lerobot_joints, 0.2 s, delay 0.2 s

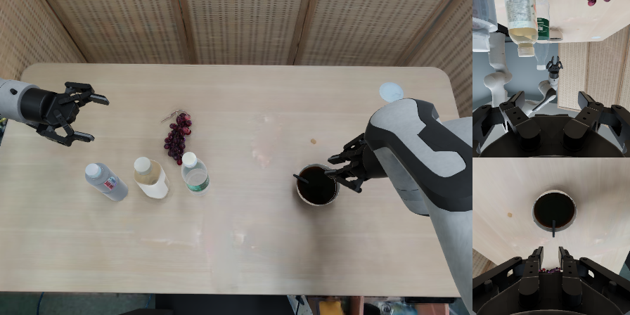R joints -4 -7 -12 -146 41 132 15, 443 -289 186, 15 49 -86, -96 29 0, 26. L joints 28 35 -2 -101 -59 68 -82, 518 248 248, -19 -98 -4, 98 -19 0, 85. Camera 194 -69 894, 35 1 -94, 3 -100 0
{"right_j1.pos": -4.3, "right_j2.pos": -6.6, "right_j3.pos": -12.2, "right_j4.pos": -146.1, "right_j5.pos": 40.8, "right_j6.pos": 132.0, "right_j7.pos": 15.4, "right_grip.pos": 30, "left_j1.pos": 27.7, "left_j2.pos": 35.5, "left_j3.pos": -1.5, "left_j4.pos": -101.2, "left_j5.pos": -59.0, "left_j6.pos": 67.8, "left_j7.pos": -81.6, "left_grip.pos": 100}

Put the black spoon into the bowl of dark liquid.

{"right_j1.pos": -3.8, "right_j2.pos": -7.2, "right_j3.pos": -12.7, "right_j4.pos": -146.4, "right_j5.pos": 40.4, "right_j6.pos": 131.7, "right_j7.pos": 16.0, "right_grip.pos": 30, "left_j1.pos": 27.7, "left_j2.pos": 35.5, "left_j3.pos": -1.5, "left_j4.pos": -101.2, "left_j5.pos": -59.0, "left_j6.pos": 67.8, "left_j7.pos": -81.6, "left_grip.pos": 100}
